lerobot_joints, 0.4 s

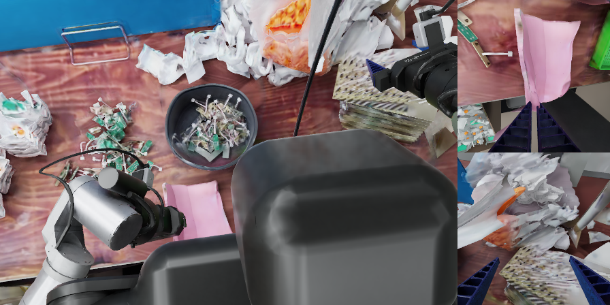R joints 2 -48 -14 -127 -51 61 -86, 435 -325 232, 78 21 -59, 26 -96 1, 103. L joints 5 40 -16 -140 50 99 45, 161 162 86, -1 -30 -96, 4 -95 30, 9. Camera 42 62 1049, 27 -4 -96, -14 -99 0
{"right_j1.pos": 1.8, "right_j2.pos": -48.2, "right_j3.pos": -13.6, "right_j4.pos": -127.1, "right_j5.pos": -51.1, "right_j6.pos": 61.0, "right_j7.pos": -86.0, "right_grip.pos": 100, "left_j1.pos": 4.6, "left_j2.pos": 40.3, "left_j3.pos": -15.5, "left_j4.pos": -140.1, "left_j5.pos": 49.6, "left_j6.pos": 98.7, "left_j7.pos": 44.7, "left_grip.pos": 9}

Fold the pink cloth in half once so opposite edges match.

{"right_j1.pos": 1.8, "right_j2.pos": -48.2, "right_j3.pos": -13.6, "right_j4.pos": -127.1, "right_j5.pos": -51.1, "right_j6.pos": 61.0, "right_j7.pos": -86.0, "right_grip.pos": 100, "left_j1.pos": -25.3, "left_j2.pos": 38.3, "left_j3.pos": -44.4, "left_j4.pos": -140.1, "left_j5.pos": 47.3, "left_j6.pos": 109.5, "left_j7.pos": 12.0, "left_grip.pos": 0}
